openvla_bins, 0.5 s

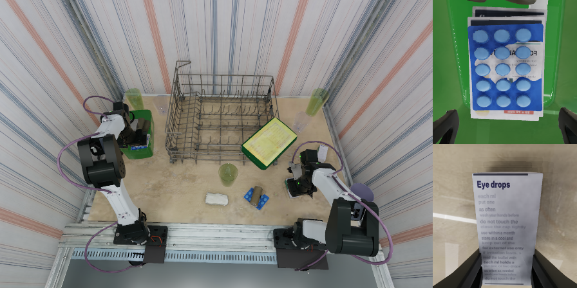R 333 200 961, -1 45 89, 99 -12 8, 36. L -367 5 1040, -1 40 92, 99 -10 6, 81. Camera 952, 0 -54 -84

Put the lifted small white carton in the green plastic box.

128 128 128 128 128 128 94 135 109 86 135 136 131 225
